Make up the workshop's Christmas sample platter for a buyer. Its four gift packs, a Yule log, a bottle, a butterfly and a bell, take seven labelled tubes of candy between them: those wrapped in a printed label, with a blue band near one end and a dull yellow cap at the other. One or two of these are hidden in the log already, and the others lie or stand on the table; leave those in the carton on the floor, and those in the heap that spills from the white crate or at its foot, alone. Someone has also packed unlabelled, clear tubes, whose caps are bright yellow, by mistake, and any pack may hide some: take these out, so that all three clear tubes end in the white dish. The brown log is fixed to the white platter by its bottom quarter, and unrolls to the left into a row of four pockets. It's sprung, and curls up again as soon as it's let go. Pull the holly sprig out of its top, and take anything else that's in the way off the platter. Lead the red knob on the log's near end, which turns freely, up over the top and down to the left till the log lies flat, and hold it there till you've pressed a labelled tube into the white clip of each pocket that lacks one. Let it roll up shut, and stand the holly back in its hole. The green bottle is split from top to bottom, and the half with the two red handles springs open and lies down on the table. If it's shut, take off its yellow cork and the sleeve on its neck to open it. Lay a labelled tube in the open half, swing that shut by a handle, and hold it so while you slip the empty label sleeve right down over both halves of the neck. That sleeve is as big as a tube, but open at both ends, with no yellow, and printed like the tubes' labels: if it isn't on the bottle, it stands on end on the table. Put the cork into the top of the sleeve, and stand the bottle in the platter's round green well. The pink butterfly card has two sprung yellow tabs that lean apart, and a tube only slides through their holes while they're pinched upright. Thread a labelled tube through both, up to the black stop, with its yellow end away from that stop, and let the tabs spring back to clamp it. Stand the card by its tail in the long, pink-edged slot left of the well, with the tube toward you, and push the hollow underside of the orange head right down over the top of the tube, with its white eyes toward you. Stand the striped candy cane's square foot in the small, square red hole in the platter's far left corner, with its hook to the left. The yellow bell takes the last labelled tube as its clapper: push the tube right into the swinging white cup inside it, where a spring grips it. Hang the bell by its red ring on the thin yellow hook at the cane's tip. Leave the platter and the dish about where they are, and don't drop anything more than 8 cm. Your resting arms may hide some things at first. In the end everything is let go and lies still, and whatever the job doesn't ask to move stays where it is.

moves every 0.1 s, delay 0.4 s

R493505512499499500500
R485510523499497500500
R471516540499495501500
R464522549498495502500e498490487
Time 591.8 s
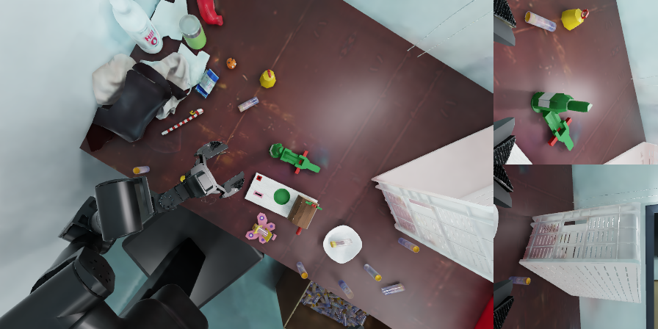C593 R585632140555528579582502443082e485647057 L495664248569558543551502414083e389653190

R457522556498493502500e506489484
R455525555497493502500
R454524556498493502495
R453522558499493502495
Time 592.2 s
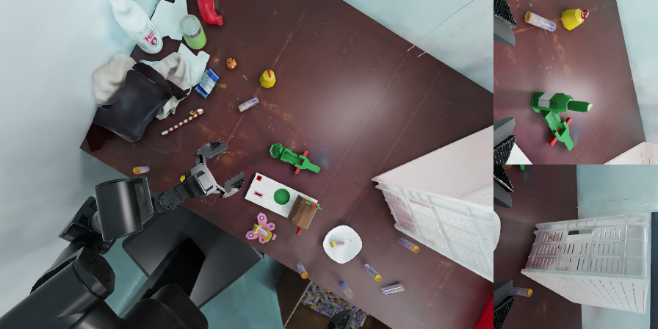C593 R579637150553529580583501444082e484646057 L495664248569558543551502414083e389653190

R457523559499494502492e529513515
R460525560498493502493e533517524
R470525559498494502494
R479524558498495501500
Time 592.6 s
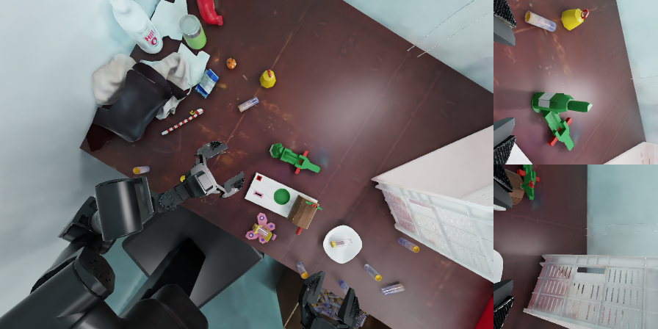C593 R563646171547533582587500450081e488646055 L495664248569558543551502414083e389653190

R491518545499496501500
R499513532
R503507516
R500503506
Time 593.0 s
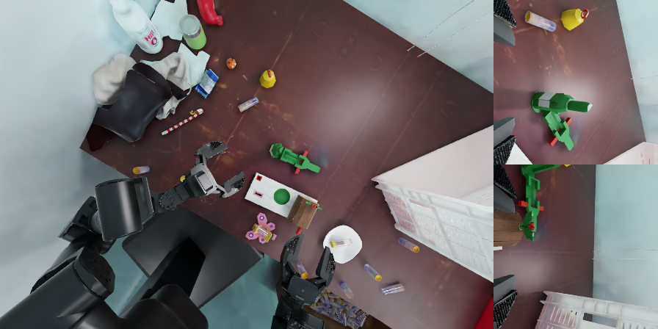C593 R551656193541537584590500456073e498652065 L495664248569558543551502414083e389653190

hold
hold
hold
R504508508
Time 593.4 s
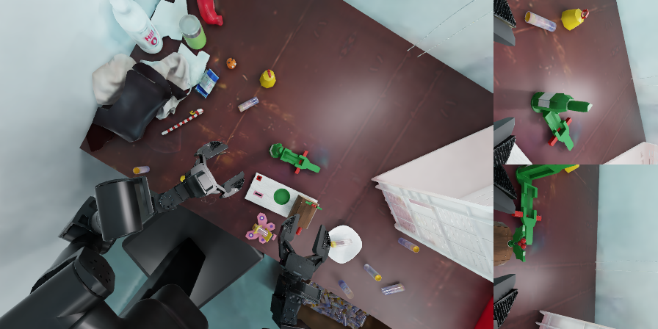C593 R549661204538538584591500459072e503656075 L495664248569558543551502414083e389653190

R507517516
R508519520
R508514522
R505506514
R501502505e507499502
R500500501500499500477e505499498
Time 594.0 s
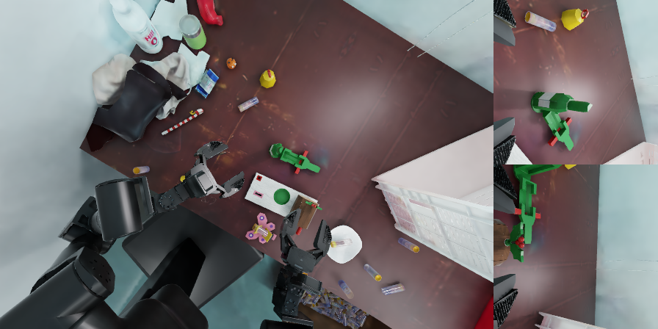C593 R552664208539537584591500458072e504656077 L495664248569558543551502414083e389653190

R501500500500499499477
R500500500500500500481
R500501500500500500491
R499501500500500500495
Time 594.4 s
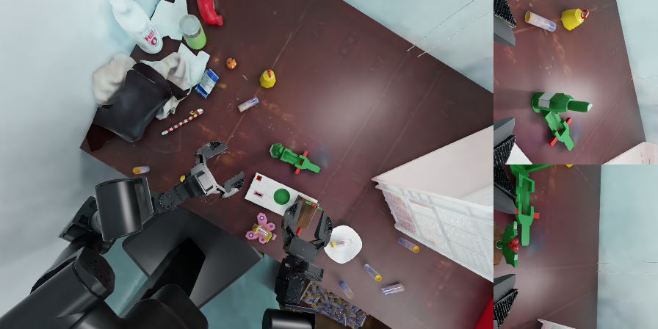C593 R553667212538537585591501459071e506657081 L495664248569558543551502414083e389653190

R499501500500500500495
R499501500500500500495
R500501500499500500505
hold
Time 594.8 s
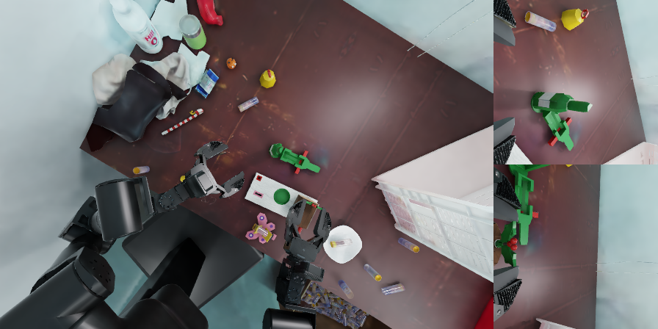C593 R553667213538537585591500459055e507657081 L495664248569558543551502414083e389653190

hold
hold
hold
hold
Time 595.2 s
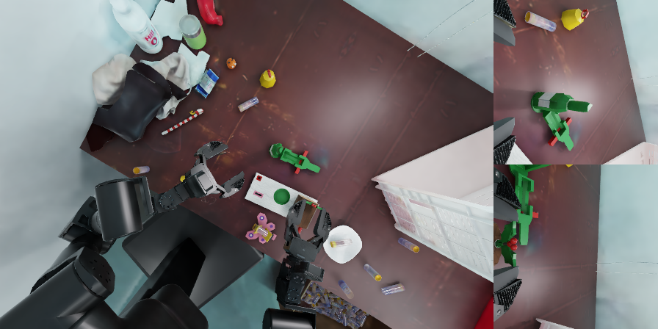C593 R553667213538537585591500459055e507657081 L495664248569558543551502414083e389653190

R500490499
R500478499
R501468500501499499500
R502462502501498498500
R504466493494492494500
R507467485488486489500
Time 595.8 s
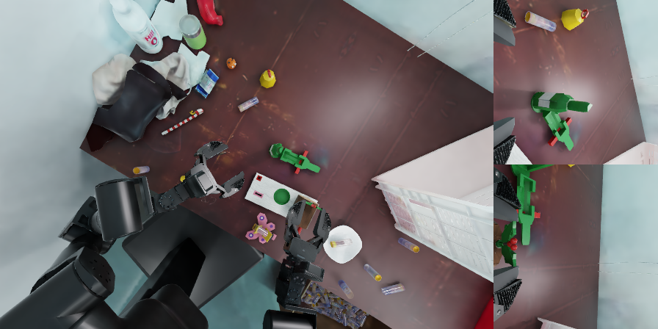C593 R553666212538539584591500459055e508657082 L495664248569558543551502414083e389653190

R514478472482480484500e580465492
R514489465478476482500e590443474
R519500458476475481500
R515506458476474482500
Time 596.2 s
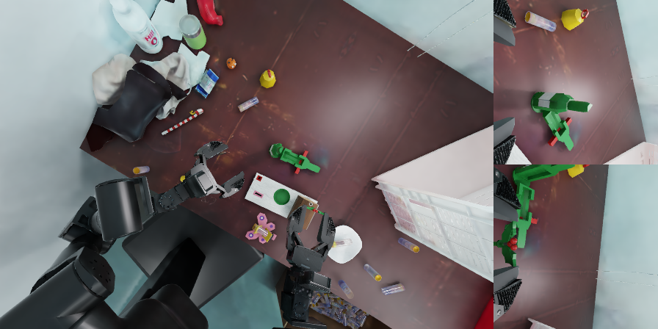C593 R552657210531545584595493468055e517655086 L495664248569558543551502414083e389653190

R513514456475474482500
R511518455474474482500
R509520453473473483500
R506521453474473484500
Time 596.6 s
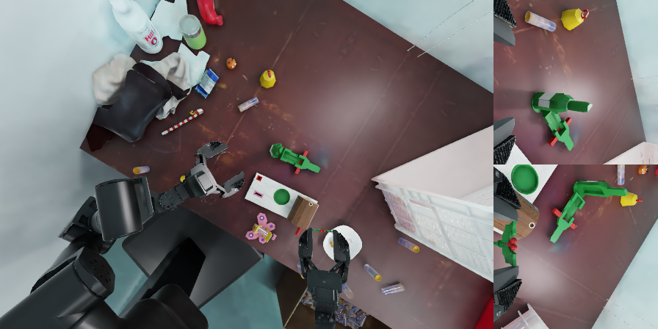C593 R556656195516565574594467509055e547632077 L495664248569558543551502414083e389653190

R506524453474473485500
R504526453473473485500
R507528453473474485500
R507529453473474485500
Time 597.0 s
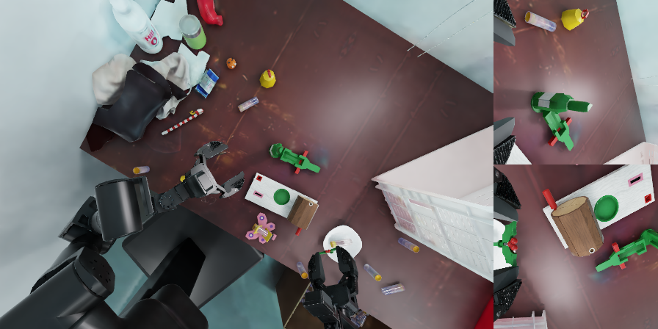C593 R563663176512585551572457555055e559603066 L495664248569558543551502414083e389653190

R508534457474475485500
R506538461474476486500
R502539474481483490500
R499538486488489495500
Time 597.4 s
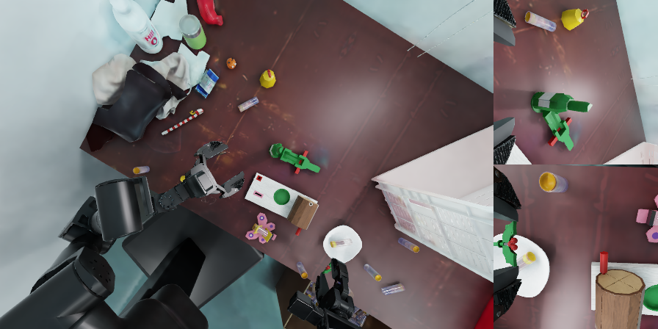C593 R566673157521595522534472590055e559597062 L495664248569558543551502414083e389653190

R498530494494495498500
R498523497
R498516499
R499512500
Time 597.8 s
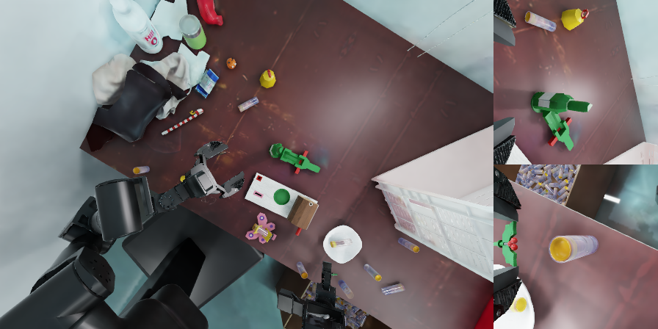C593 R570687145535593502503497600055e559600064 L495664248569558543551502414083e389653190

R500506501
R499502501
hold
hold
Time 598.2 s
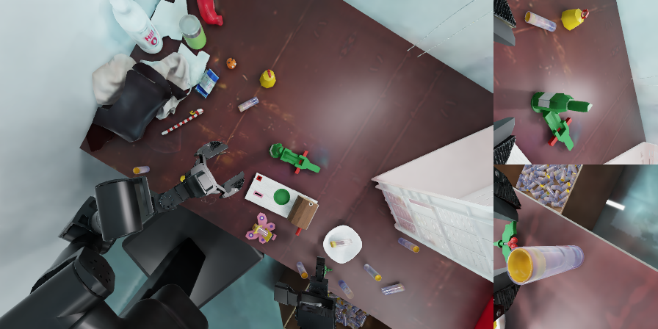C593 R569695144537593499501501600055e559604066 L495664248569558543551502414083e389653190

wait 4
R498501500500499501517 L504501494505507502500
R498501500500499501517 L507502489511514504500
R498500500500500500514 L513506474517523507500
R499499500500500500507 L519509462521529510500e470453573
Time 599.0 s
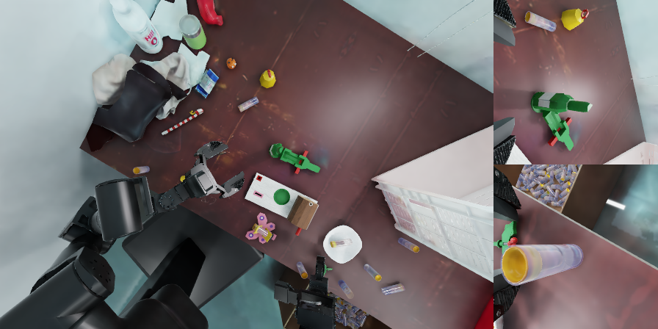C593 R570696144537593499501500600055e559605067 L495664248569558543551502414083e388652192

L522510454522532511500e493455582
L523507455523532510500
R498489501 L522504457522530509492
R496479501 L521503459521528508492
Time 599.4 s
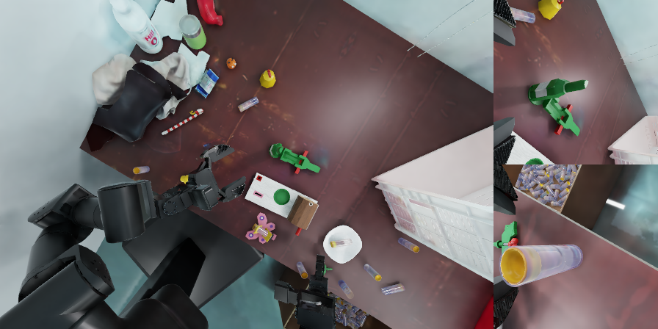C593 R570696144537593500501500600069e559605067 L499663245574555539536518408083e378645202

R495474502 L520501463519525506486
R494473502 L518500466517523506488
R495471503 L518500467517522506484
R497469505 L520499467518523505488
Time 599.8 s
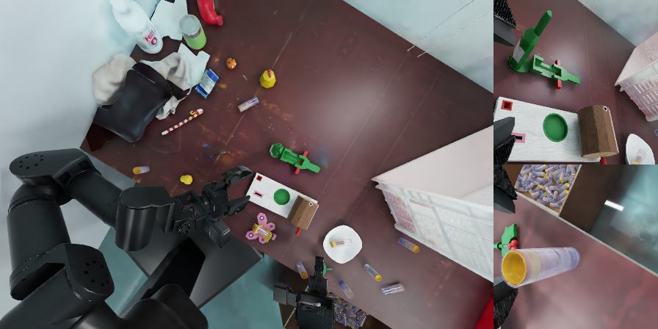C593 R568694143536593499501501600071e559604066 L509667225579557521486552416080e384629234

R512465515 L521501463519526506482
R526461523 L522503463521527507486
R541462531 L526505461524530508480
R545466532 L529507460526532508486
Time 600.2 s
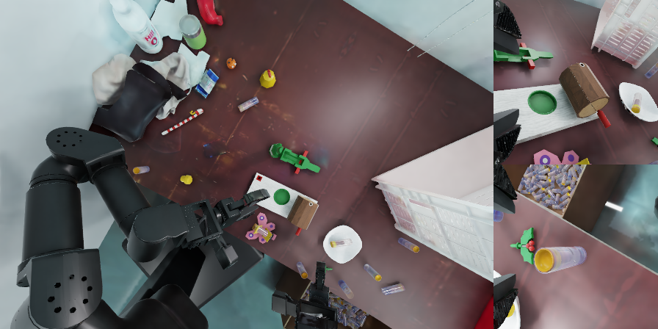C593 R566684144536593499501501600071e559601065 L516668212579561510456567440064e405625248

R537474524 L533511465526531507487
R527480517 L535517468524530507493
R513491508 L530520481518521505500
R506496503 L524518493512513503500
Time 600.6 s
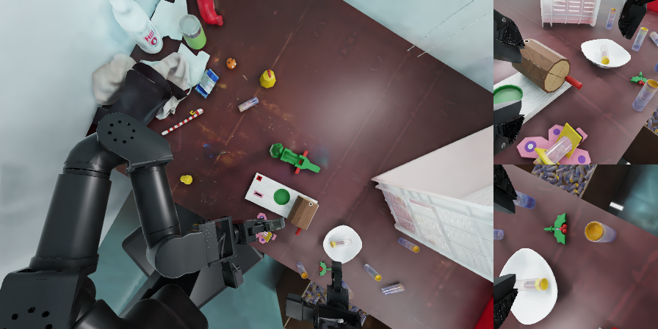C593 R573672151535594499500501600071e562597068 L524670197574568499434571476047e433615256

L512512499506506502500
L505503501
hold
hold
